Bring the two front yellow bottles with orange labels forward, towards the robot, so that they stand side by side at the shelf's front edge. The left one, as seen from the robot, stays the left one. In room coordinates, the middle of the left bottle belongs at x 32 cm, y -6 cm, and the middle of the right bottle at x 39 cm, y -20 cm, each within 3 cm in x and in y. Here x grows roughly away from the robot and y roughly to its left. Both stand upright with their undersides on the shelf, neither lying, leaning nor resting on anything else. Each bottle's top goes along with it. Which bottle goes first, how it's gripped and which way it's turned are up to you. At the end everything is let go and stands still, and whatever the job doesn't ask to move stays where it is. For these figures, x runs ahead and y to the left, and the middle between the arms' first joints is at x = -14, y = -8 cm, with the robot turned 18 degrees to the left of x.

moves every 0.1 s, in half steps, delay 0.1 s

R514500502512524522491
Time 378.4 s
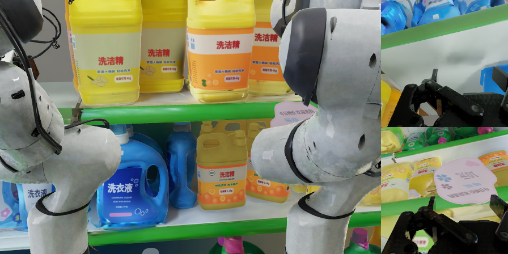C517 R580568545500589546400499502088e559523396 L389569548500589545400498505087e429515406

R528500503523548543491
R536506502526554555485
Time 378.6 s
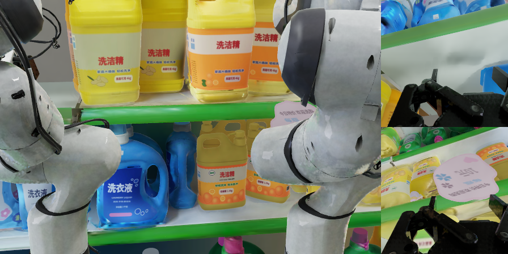C517 R583568545495585553403482519078e557525394 L389569548500589545400498505087e429515406

R528510501521552559492
R525506507516550566484
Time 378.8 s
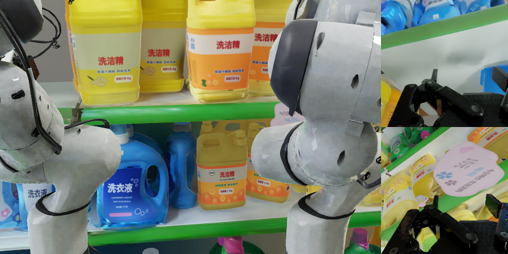C517 R586569545489579561416460536070e555528393 L389569548500589545400498505087e429515406

R528506505514550570491
R526508503509548574485
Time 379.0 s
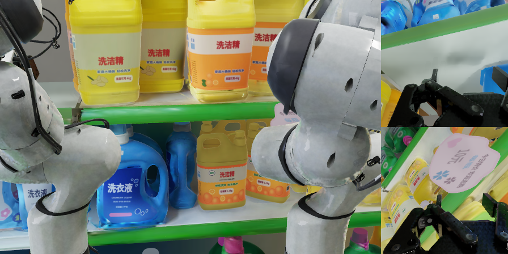C517 R589570546481571568438438548060e555528392 L389569548500589545400498505087e429515406

R526508505507546577492
R523510507502544581485
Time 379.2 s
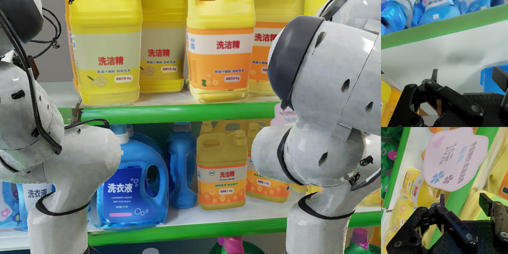C517 R592571546474563573468423555053e555528392 L389569548500589545400498505087e429515406

R525512507500544585491
R525516507496544588484
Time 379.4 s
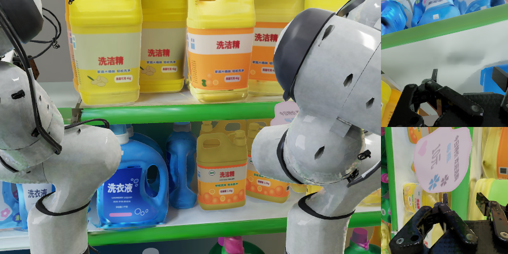C517 R594572546468554578504418558044e557527393 L389569548500589545400498505087e429515406

R525518507495542590491e512472522
R525532511493536594485e530460532
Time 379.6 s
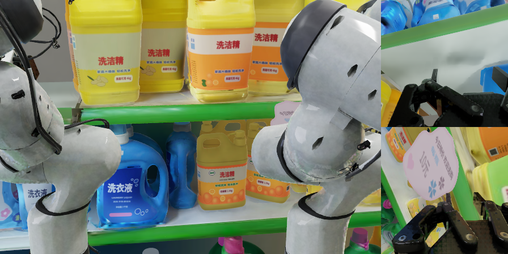C517 R597574547464543583540427556034e558525395 L389569548500589545400498505087e429515406

R525544513494532598492
R526556517494526600485
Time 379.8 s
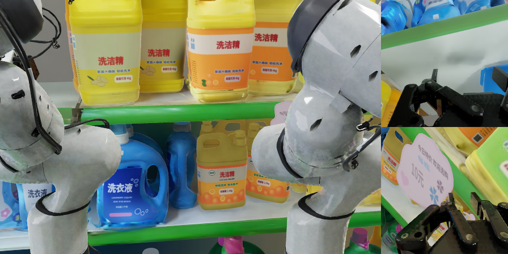C517 R599579548461532586570450551026e563521398 L389569548500589545400498505087e429515406

R524560521494522602491
R525568523490514604484
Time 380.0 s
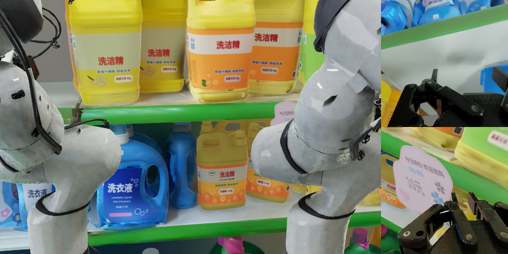C517 R601585549459519589588483544017e573517403 L389569548500589545400498505087e429515406

R525572525490508602491e626444622
R523574525484502601485e630458640
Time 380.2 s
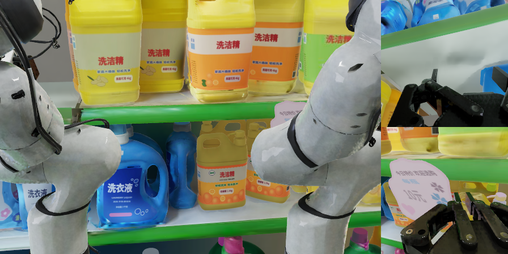C517 R603592551457506590589521541008e586512414 L389569548500589545400498505087e429515406

R519574526482498599492
R511566525476494598494
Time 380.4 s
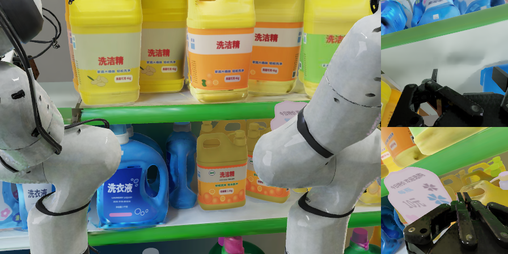C517 R604599554456498590577551539000e597510425 L389569548500589545400498505087e429515406

R512568520471494605500e630574526
R496570520465492609500e616586508
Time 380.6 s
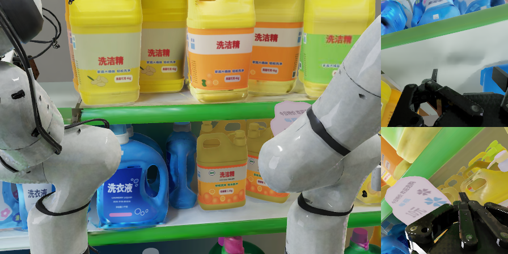C517 R604605556457490590550580533000e610516430 L389569548500589545400498505087e429515406

R482564518464490600500
R466556514462492598500
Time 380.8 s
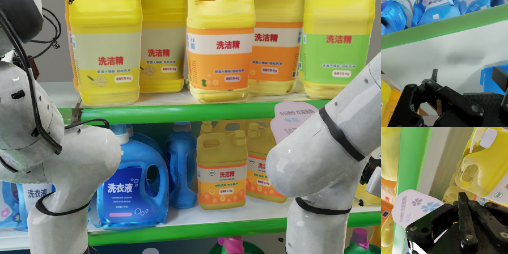C517 R602612558458486590514597522000e620524431 L389569548500589545400498505087e429515406

R456556515462492602500
R437558521466494601500
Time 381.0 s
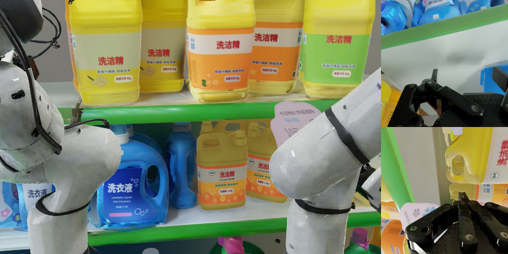C517 R597617559461483591475597507000e626531432 L389569548500589545400498505087e429515406

R435556520468496597500e562600501
R439546519473500589500e551604496
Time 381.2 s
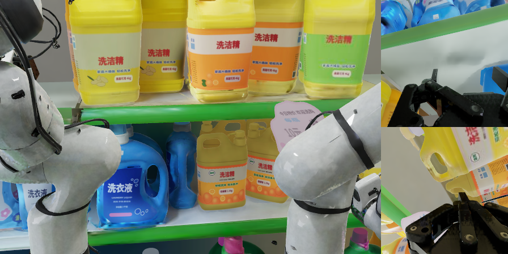C517 R590623561466481592441581495000e632540433 L389569548500589545400498505087e429515406

R439538519478502582500
R443528521486506567500
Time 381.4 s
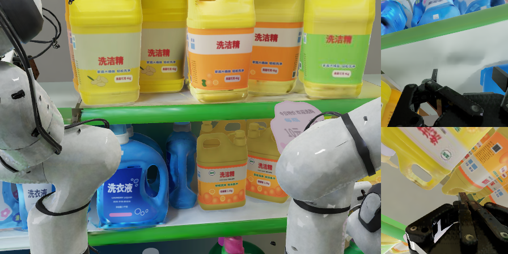C517 R584627563473479594419557490000e637551433 L389569548500589545400498505087e429515406

R445520524490506553500
R454502529495516542500
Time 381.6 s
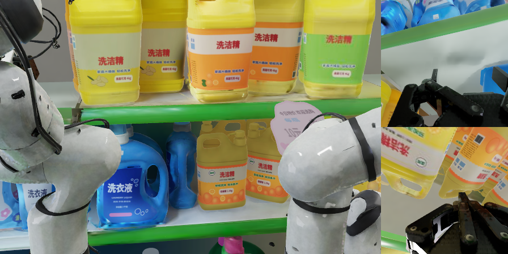C517 R577629565480478595409539489000e640561434 L389569548500589545400498505087e429515406

R458490531498524534500e512616497
R457476537500536530500e507644507
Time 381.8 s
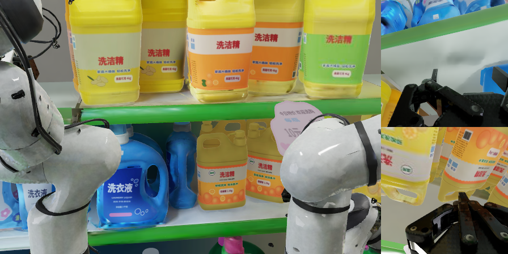C517 R573627568490476597404526497000e642572435 L389569548500589545400498505087e429515406

R457472539503542529500
R457470537503544523500
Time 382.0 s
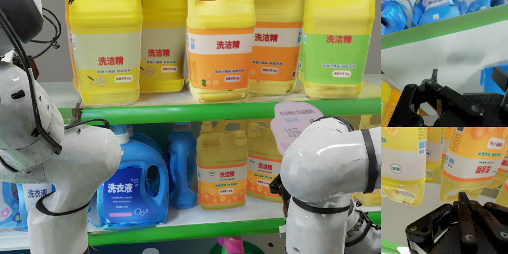C517 R569623572508475596402515512000e641588436 L389569548500589545400498505087e429515406

R457472537504540517500e484638597
R476480529503530512500e496568618
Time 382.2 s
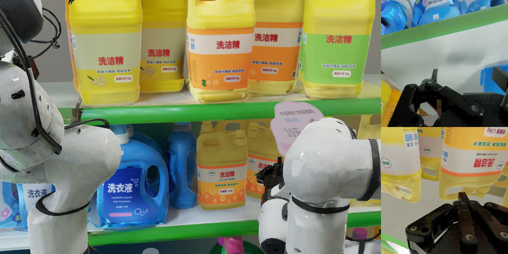C517 R565620576525475594404508527000e640602444 L389569548500589545400498505087e429515406

R482486520503520506500
R497490512502508500500
